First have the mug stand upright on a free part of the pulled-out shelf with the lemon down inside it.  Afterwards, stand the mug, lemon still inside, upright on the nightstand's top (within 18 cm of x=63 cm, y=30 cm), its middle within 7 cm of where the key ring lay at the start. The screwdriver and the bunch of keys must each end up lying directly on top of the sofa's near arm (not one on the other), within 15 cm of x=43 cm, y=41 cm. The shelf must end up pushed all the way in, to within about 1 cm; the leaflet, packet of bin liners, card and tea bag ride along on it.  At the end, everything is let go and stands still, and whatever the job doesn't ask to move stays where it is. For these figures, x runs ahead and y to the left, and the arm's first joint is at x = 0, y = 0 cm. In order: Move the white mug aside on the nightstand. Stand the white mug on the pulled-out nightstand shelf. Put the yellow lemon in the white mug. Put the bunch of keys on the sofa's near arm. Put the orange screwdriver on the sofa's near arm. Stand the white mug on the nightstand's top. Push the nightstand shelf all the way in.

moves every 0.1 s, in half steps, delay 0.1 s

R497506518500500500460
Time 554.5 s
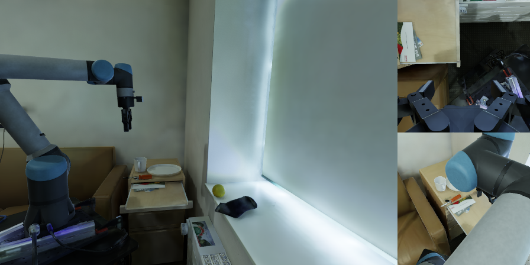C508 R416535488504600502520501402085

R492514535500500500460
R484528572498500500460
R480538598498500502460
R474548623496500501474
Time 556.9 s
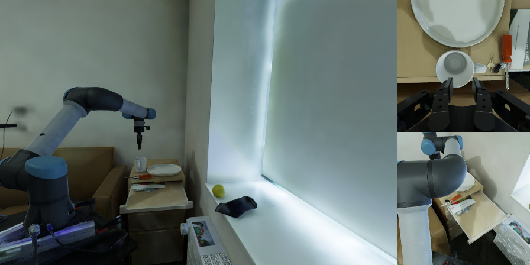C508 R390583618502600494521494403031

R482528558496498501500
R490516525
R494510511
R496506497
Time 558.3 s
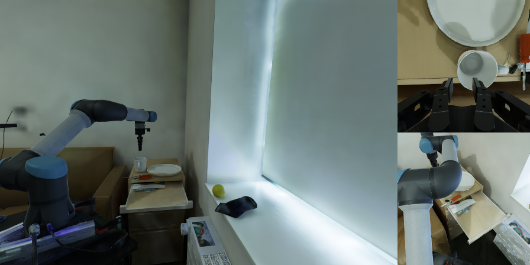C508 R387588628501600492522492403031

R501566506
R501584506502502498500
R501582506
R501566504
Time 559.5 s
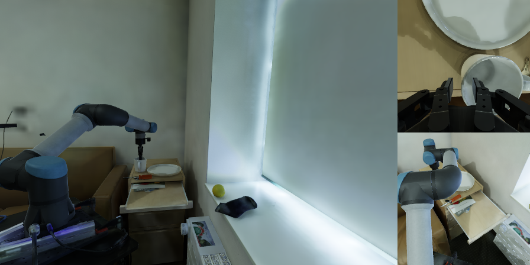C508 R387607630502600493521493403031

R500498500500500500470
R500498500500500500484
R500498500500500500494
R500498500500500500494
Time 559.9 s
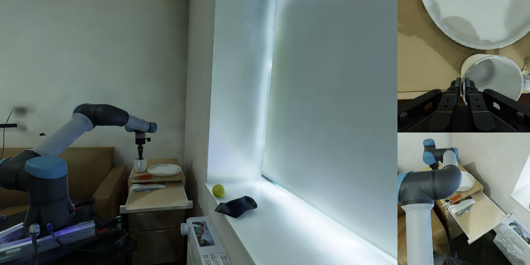C508 R387607630502600493521493403007

R500480500500500500494
R500460500
R513424482
R526398466
R555420426
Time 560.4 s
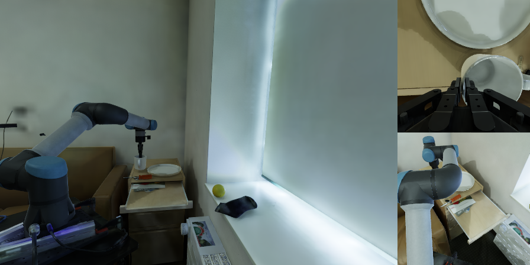C508 R388600628502600492521492403007

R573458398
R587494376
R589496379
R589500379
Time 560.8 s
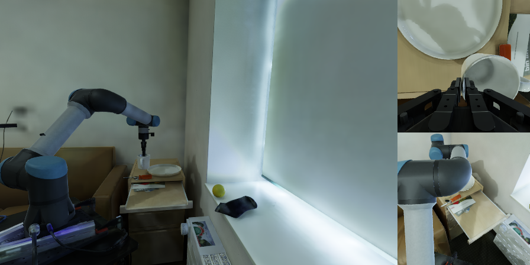C508 R401594609502600492521492403004

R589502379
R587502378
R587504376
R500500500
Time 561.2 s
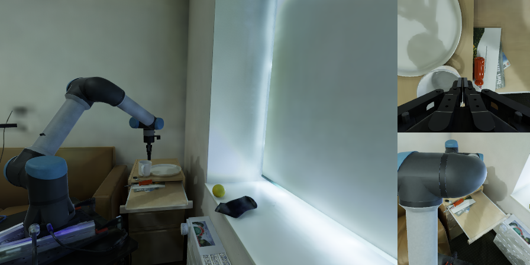C508 R415596589501600492521492403001

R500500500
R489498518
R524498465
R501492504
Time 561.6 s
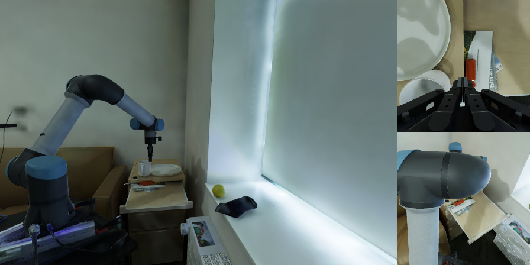C508 R418597583502600492521492403001

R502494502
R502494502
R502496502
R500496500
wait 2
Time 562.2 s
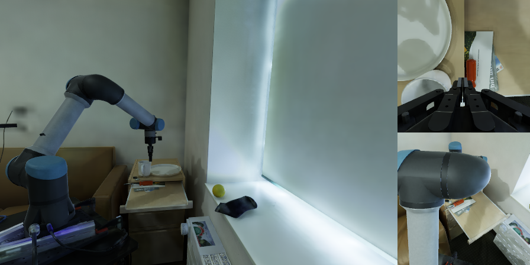C508 R418597584502600493521493403001

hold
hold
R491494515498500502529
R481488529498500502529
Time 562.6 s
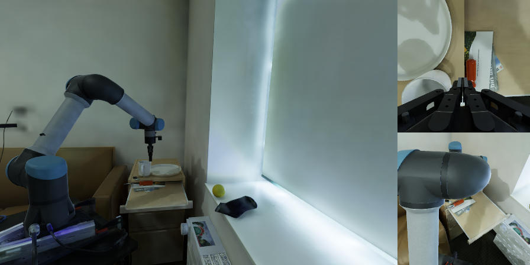C508 R418596584502600493521493403001

R459474562500500500529
R444468582500500500518
R436464597500500500507
R436466595
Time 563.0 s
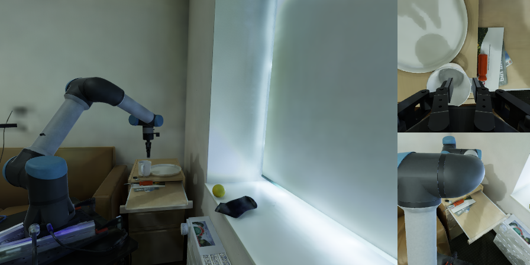C508 R411591595502600493521493403030

R450476573
R463484551
R482498521
R490504509
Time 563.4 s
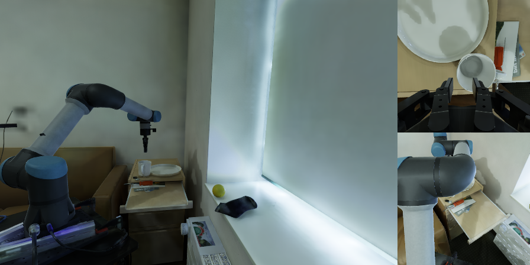C508 R403585608502600493521493403031

R496508499
R498508500
R498508500
R498508500
R498504500
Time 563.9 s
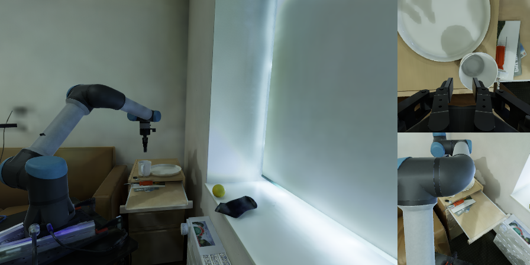C508 R403586608502600493521493403031

hold
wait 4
R498518500
R498536500
R496572499
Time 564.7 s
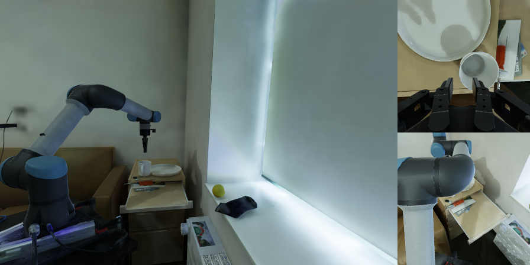C508 R403587608502600492521492403031

R496594499
R496592499
R498574500
R498546498
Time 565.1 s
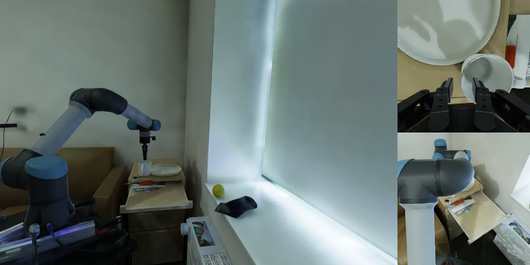C508 R402602608502600493521492403031

R498532498
R499514496
R500508498
R500502498
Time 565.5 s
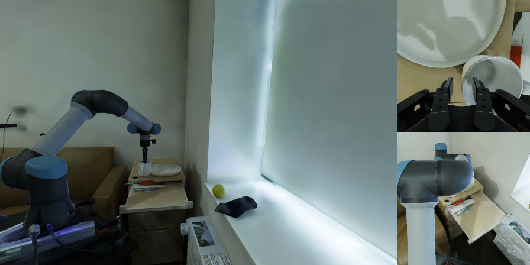C508 R402607608502600493521492403031

hold
R500500498500498500469
R500500498500498500469
R500498498500500500470
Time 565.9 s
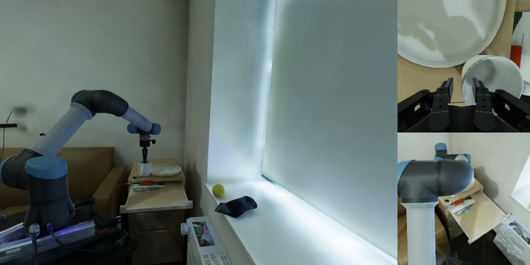C508 R402607608502600492521492403030

R500498500500500500484
R500498500500500500494
R500498500500500500494
R502478500500500500494
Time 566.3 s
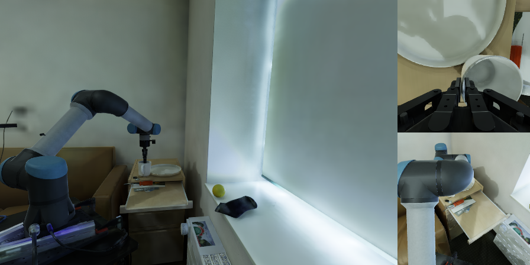C508 R402607608502600492522492403006

R500458500
R515424480
R528404462
R557430422
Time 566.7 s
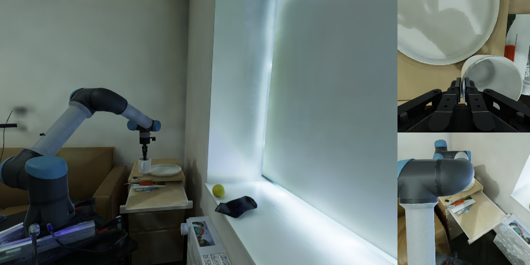C508 R402602607501600492522492403006

R574472397
R589506375
R589508375
R589512375
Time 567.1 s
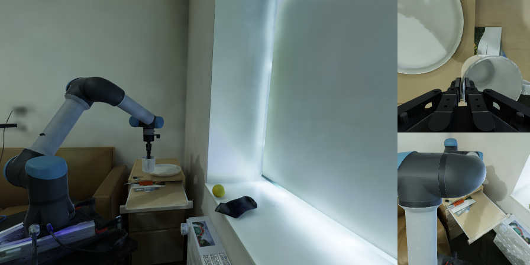C508 R416595587501600492522492403006

R587514374
R589512377
R589512377
R586526380
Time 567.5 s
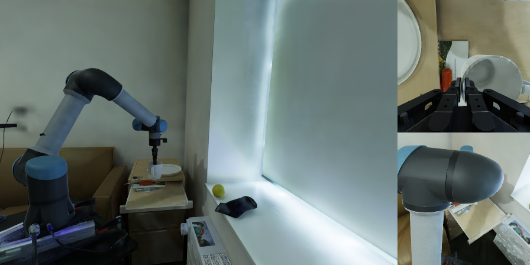C508 R431598565501600492522492403006

R582540384
R558568420
R534588453
R510580485
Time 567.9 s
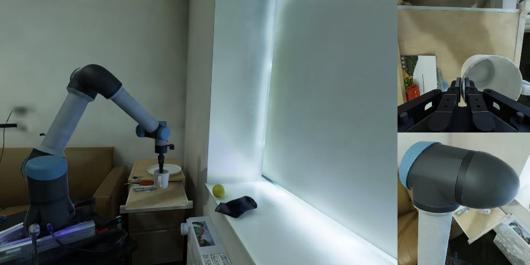C508 R444604547501600492522492403006

R505556493
R502528498
R500520498
R500510498
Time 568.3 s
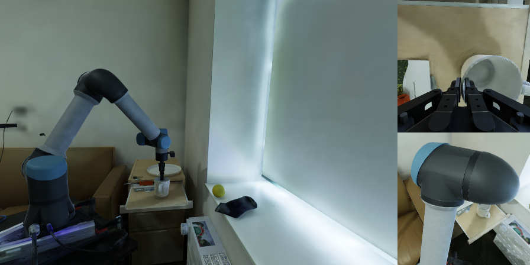C508 R445616546501600493522493403006

R500506498
hold
hold
R500502498500500500525
